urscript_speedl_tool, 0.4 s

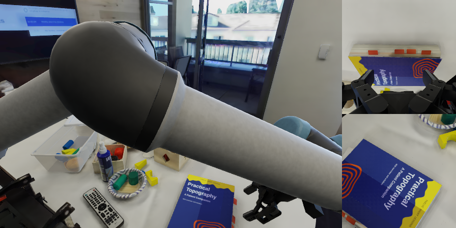R 226 476 367, -53 83 20, -36 1 -93, 85. Camera 593, 0 44 90, 100 0 0

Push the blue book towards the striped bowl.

speedl(in_tool([-0.002, -0.001, -0.002, 0.00, 0.00, 0.00]), a=5)
rq_move(0)
